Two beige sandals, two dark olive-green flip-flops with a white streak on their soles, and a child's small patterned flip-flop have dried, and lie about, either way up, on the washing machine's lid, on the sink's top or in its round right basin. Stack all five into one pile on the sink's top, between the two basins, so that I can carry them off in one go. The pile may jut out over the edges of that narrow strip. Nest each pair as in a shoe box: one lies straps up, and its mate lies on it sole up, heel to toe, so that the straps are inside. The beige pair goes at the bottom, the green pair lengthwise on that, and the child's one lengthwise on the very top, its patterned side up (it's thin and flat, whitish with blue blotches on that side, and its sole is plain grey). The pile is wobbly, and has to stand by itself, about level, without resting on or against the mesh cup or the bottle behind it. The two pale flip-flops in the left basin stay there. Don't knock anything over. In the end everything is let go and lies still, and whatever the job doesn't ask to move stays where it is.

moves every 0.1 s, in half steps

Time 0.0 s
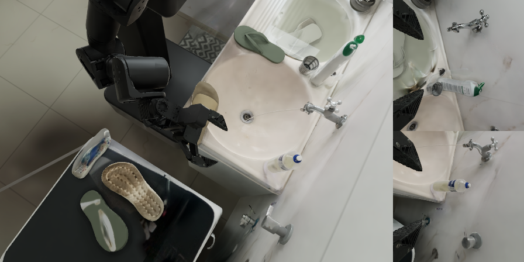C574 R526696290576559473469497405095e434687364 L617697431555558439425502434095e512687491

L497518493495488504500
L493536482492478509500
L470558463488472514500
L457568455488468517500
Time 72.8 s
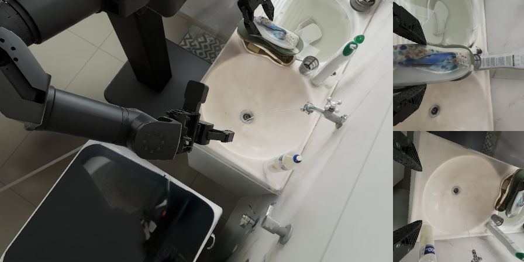C574 R520707310547584529585467459095e425597302 L575731412557573463442505419080e520670516

L498502501501500502517
L500500500500500500513
L500500500500500500506
hold
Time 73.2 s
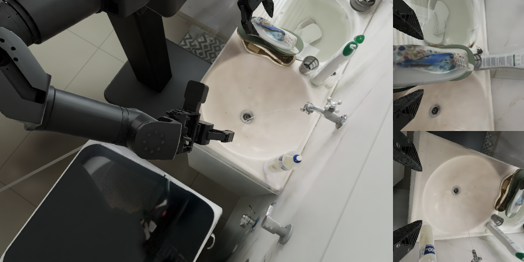C574 R520707310547584529585467459095e425597302 L575731412557574463442505419095e520670516

hold
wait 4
L498488501
L495478504
L489452506
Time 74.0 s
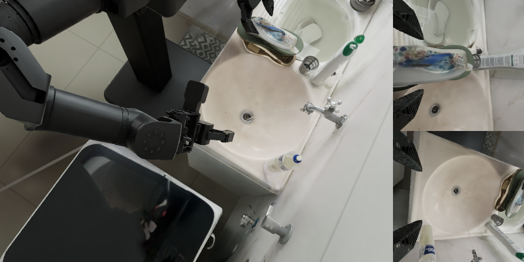C574 R520707310547584529585467459095e425597302 L574727413557574464442505419095e520669517

L483434508
L483420508
L482418509e510486512
L488432507e513490510
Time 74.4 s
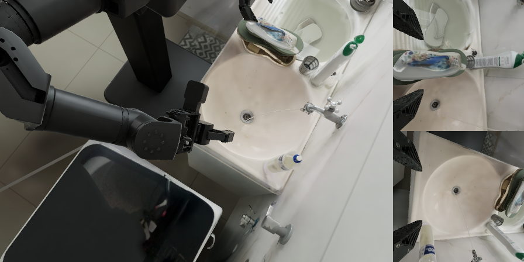C574 R520707310547584529585467459095e425597302 L570714415556574464442504419095e520667518

L493450503
L498474501
L502490499
hold
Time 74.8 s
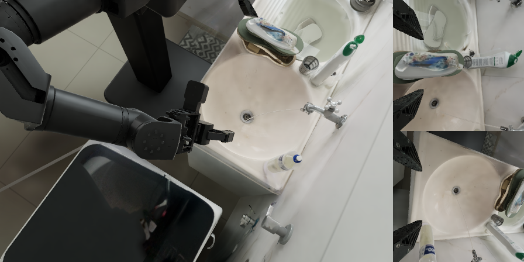C574 R520707310547584529585467459095e425597302 L569708415557574464442505419095e521667519

hold
hold
hold
hold
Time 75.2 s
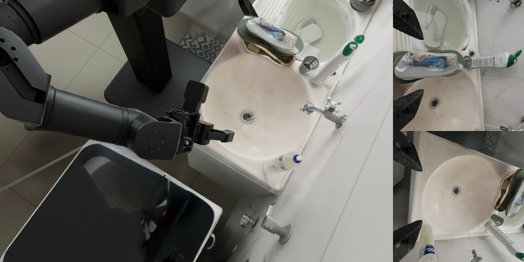C574 R520707310547584529585467459095e425597302 L569708415557574464442505419095e521667519

hold
hold
hold
hold
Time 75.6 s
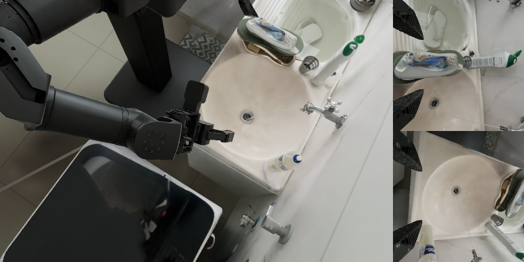C574 R520707310547584529585467459095e425597302 L569708415557574464442505419095e522667519

hold
hold
hold
hold
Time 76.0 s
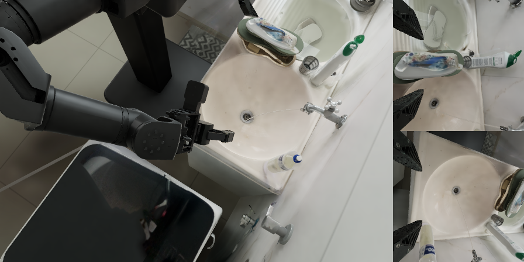C574 R520707310547584529585467459095e425597302 L569708415557574464442505419095e522667519

done
